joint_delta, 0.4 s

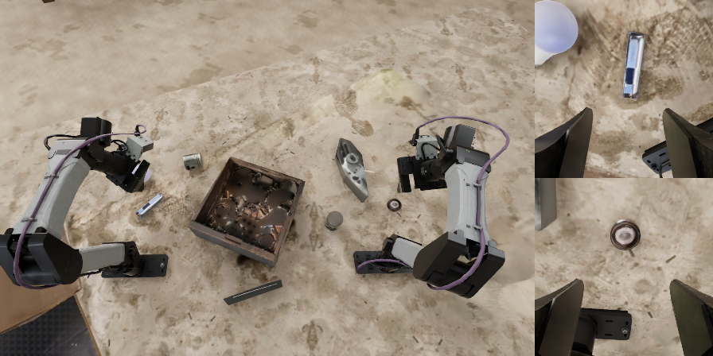R joints -23 65 59 -64 -10 -27, 198 -470 151, 35 3 -93, 9 -100 0, 76. L joints 1 72 64 -66 12 37, 230 389 157, 28 -20 -94, -60 -80 -1, 62. Camera -157 -30 919, 46 0 -89, -1 -100 -1

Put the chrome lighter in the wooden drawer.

R499500500500500500501 L490491482507514518499
